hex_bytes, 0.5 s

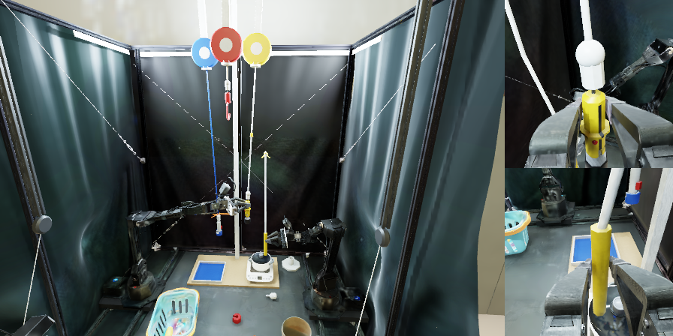R 87 777 1203, -100 8 3, 3 4 100, 18. L -19 512 1108, 94 2 34, 34 0 -94, 20. Camera 1026, 0 28 96, 100 -1 0

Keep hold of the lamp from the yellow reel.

7358E955F52181981BFFF7FC8017FE800800800FFF
